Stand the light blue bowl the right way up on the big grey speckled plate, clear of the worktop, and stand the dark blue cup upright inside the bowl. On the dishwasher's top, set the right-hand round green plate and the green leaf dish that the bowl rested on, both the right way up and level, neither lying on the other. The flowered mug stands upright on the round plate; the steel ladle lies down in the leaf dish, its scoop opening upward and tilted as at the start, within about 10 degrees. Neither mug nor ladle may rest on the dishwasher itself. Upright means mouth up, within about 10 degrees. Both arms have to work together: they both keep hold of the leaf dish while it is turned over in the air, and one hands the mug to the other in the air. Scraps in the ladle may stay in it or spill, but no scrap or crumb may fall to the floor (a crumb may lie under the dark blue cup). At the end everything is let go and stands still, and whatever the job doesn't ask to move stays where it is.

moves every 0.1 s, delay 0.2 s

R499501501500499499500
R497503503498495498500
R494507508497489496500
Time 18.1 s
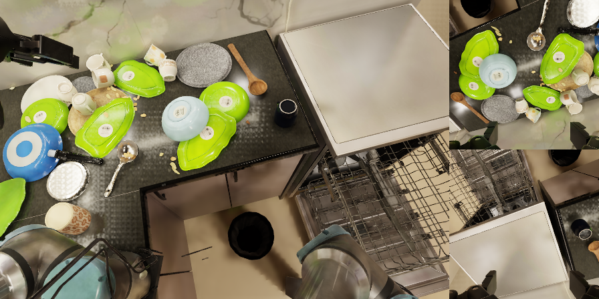C565 R598588317506588548401500513088 L417586337507588547401501513088

R489512513494481493500
R484517519492473489500
R478522525491465486500
R471528531489457483500
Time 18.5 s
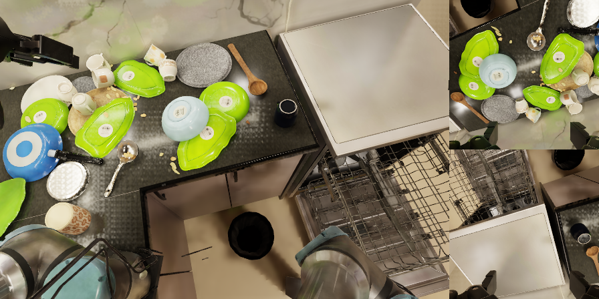C565 R597589318505589546400503505088 L417586337507588547401501513088

R463533536488450480500
R454538540487443477500
R444543544486437475500
R433547546485431473500
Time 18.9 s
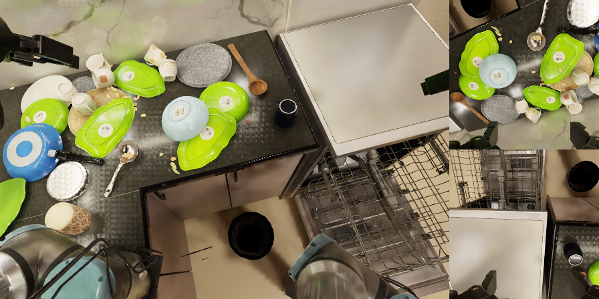C565 R591596325503592539405515471088 L417586337507588547401501513088

R421551546485427471500
R410554544486423470500
R399557540486420469500
R389559535487418468500
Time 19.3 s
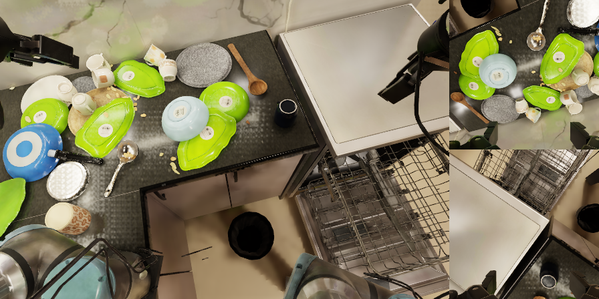C565 R576607336504596529440526424088 L417586337507588547401501513088

R412545524490437475500
R406546518490437475500
R399548511491436474500
R387552505490431472500
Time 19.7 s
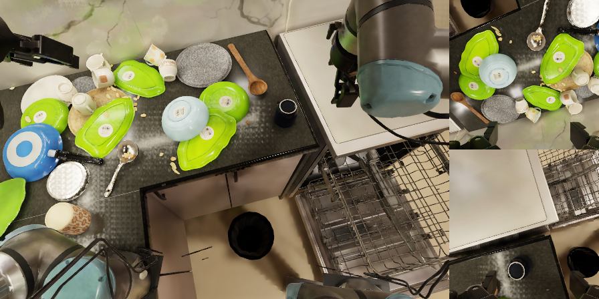C565 R552620344511597524504523403088 L417586337507588547401501513088

R408542501493445477500
R403543494493443476500
R400544486494443476500
R393546478493439474500
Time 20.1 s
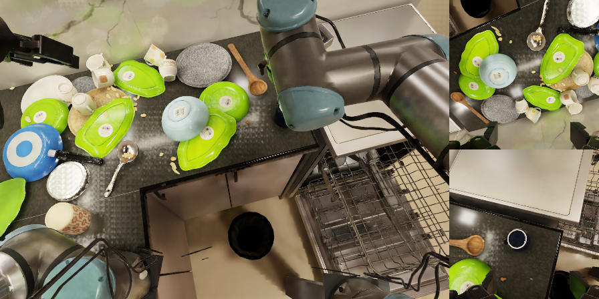C565 R528631346519595524555510417088 L417586337507588547401501513088

R389548471494438472500
R392546465495440472500
R400543461496445474500
R412538460497451477500
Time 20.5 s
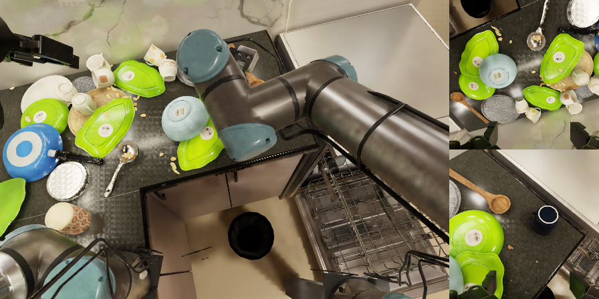C565 R504642342526592530588491453088 L417586337507588547401501513088

R426533462497458480500
R441526467498467484500
R458519475499476488500
R473512484499485492500
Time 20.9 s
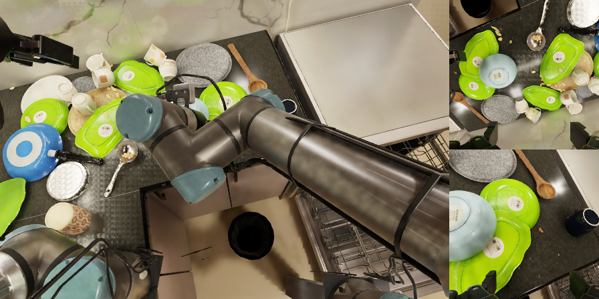C565 R482651333529587539596471493088 L417586337507588547401501513088

R484507491500491495500
R492503496500496498500
R496501498
R498500499
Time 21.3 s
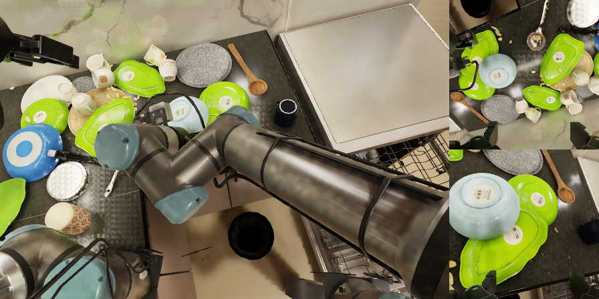C565 R474655328529585543593464509088 L417586337507588547401501513088

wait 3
R498501503500498499500
R494503509501495496500
R488507518503489492500
R480512527505483486500
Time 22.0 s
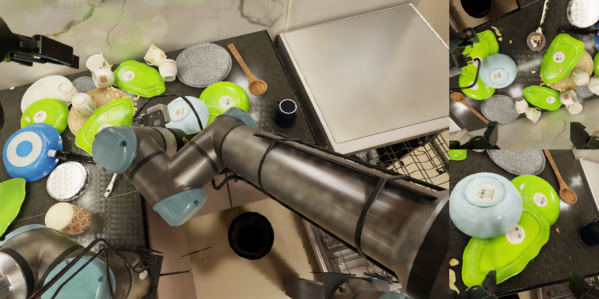C565 R473655328529585544592463510088 L417586337507588547401501513088

R472516536507477481500
R466521542508472476500
R461525544509469471500
R458529543509468467500
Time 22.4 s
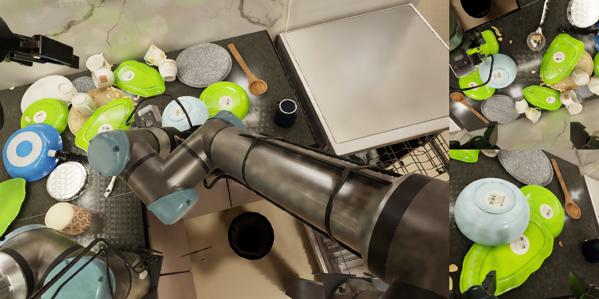C565 R469658334531580551587454520088 L417586337507588547401501513088

R457532539509468464500
R458534533509470462500
R462534526508473463500
R466533519507477464500
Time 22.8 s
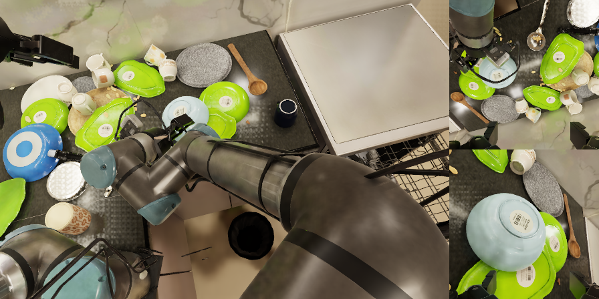C565 R459664344535567565564432536088 L417586337507588547401501513088

R472531512506481468500
R478526507505485473500
R485520503504489480500
R491513501503493487500
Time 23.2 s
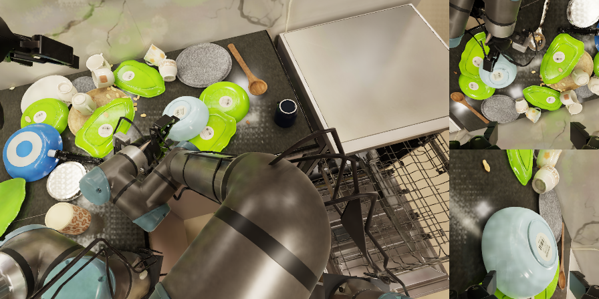C565 R450672349538552577533415541088 L417586337507588547401501513088

R495508500502496492500
R498504500501498496500
R499502500
hold
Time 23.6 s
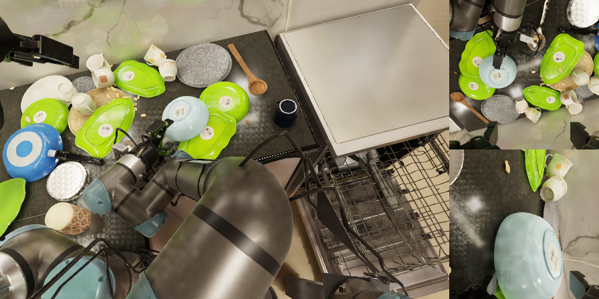C565 R447676350539544581519410540088 L417586337507588547401501513088

hold
hold
hold
hold
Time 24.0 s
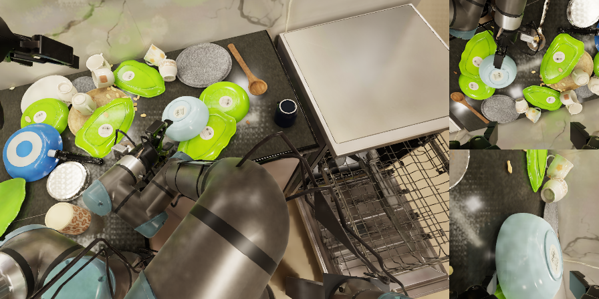C565 R447676350539544581517410540088 L417586337507588547401501513088

R502506502
R503511504
R503514505
R505514510
R507513514
R507510514
R508507517
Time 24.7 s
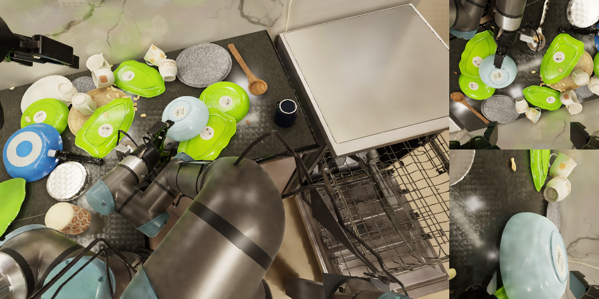C565 R448679351539544581517410540088 L417586337507588547401501513088

R509505518
R507501516
R505497512501499500500
R503491510502498499500
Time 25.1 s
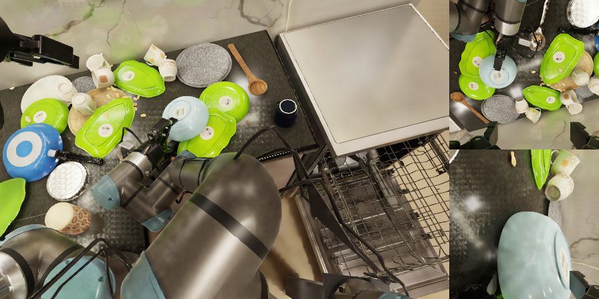C565 R450681355539544581517410540088 L417586337507588547401501513088

R501485508503496499500
R500481507504495498500
R500483506503496498500
R500482506503496498500
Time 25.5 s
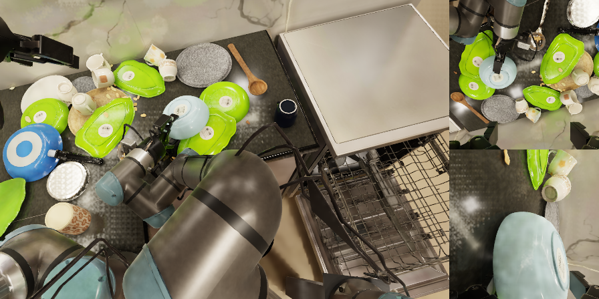C565 R450679357537542583516409539088 L417586337507588547401501513088

R500481506504496499500
R500479507504495499500
R499476508505494499500
R499475508505494499500
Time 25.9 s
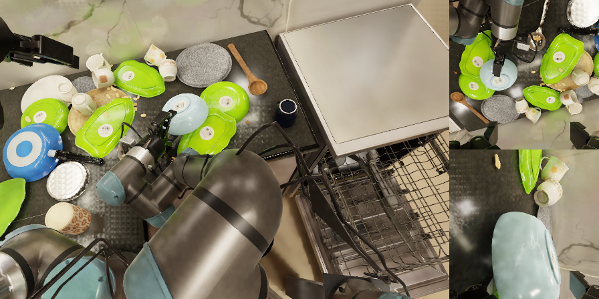C565 R450675359535539585513408537088 L417586337507588547401501513088

R499475508505494499500
R499476509505494499500
R500476510505494499500
R500476511505494499500
